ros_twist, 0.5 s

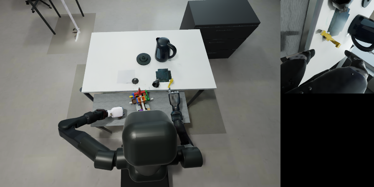R 468 -223 119, 80 -13 -58, 59 35 73, 58, tips -1 91 170, -5 167 181, -10 98 117, -31 99 119, -48 100 120. L 350 218 -27, 48 5 -87, -12 -99 -12, 59, tips -7 103 160, -6 182 166, 8 110 110, 33 113 109, 41 114 111. Camera 40 24 1092, 40 1 -92, -2 -100 -2

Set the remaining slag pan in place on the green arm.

right_twist: {linear: {x: 0.000, y: 0.000, z: 0.000}, angular: {x: 0.00, y: 0.00, z: 0.00}}
right_gripper: {position: 0.064}
right_thumb: {thumb_x: 0.000, thumb_y: 0.000, thumb_z: 0.000}
right_index: {index_x: 0.000, index_y: 0.000, index_z: 0.000}
right_middle: {middle_x: 0.000, middle_y: 0.000, middle_z: 0.000}
right_ring: {ring_x: 0.000, ring_y: 0.000, ring_z: 0.000}
right_little: {little_x: 0.000, little_y: 0.000, little_z: 0.000}
left_twist: {linear: {x: -0.032, y: -0.003, z: -0.039}, angular: {x: 0.00, y: 0.00, z: 0.00}}
left_gripper: {position: 0.064}
left_thumb: {thumb_x: 0.000, thumb_y: 0.000, thumb_z: 0.000}
left_index: {index_x: 0.000, index_y: 0.000, index_z: 0.000}
left_middle: {middle_x: 0.000, middle_y: 0.000, middle_z: 0.000}
left_ring: {ring_x: 0.000, ring_y: 0.000, ring_z: 0.000}
left_little: {little_x: 0.000, little_y: 0.000, little_z: 0.000}
